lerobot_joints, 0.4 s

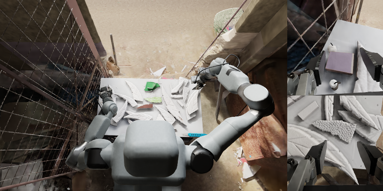R joints -132 -43 62 77 45 2 -53, 493 -317 141, -2 24 -97, 100 9 0, 49. L joints 68 -57 -10 -104 -59 20 -52, 491 348 48, 68 31 -67, 42 -91 0, 53. Camera 6 13 1389, 31 2 -95, 3 -100 -1
{"right_j1.pos": -131.7, "right_j2.pos": -42.9, "right_j3.pos": 61.9, "right_j4.pos": 76.6, "right_j5.pos": 45.4, "right_j6.pos": 2.3, "right_j7.pos": -53.1, "right_grip.pos": 49, "left_j1.pos": 68.2, "left_j2.pos": -57.1, "left_j3.pos": -9.6, "left_j4.pos": -103.8, "left_j5.pos": -58.6, "left_j6.pos": 19.8, "left_j7.pos": -52.2, "left_grip.pos": 53}

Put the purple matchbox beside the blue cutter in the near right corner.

{"right_j1.pos": -131.7, "right_j2.pos": -42.9, "right_j3.pos": 61.9, "right_j4.pos": 76.6, "right_j5.pos": 45.4, "right_j6.pos": 2.3, "right_j7.pos": -53.1, "right_grip.pos": 50, "left_j1.pos": 68.5, "left_j2.pos": -57.1, "left_j3.pos": -9.1, "left_j4.pos": -102.2, "left_j5.pos": -58.0, "left_j6.pos": 18.5, "left_j7.pos": -50.9, "left_grip.pos": 52}
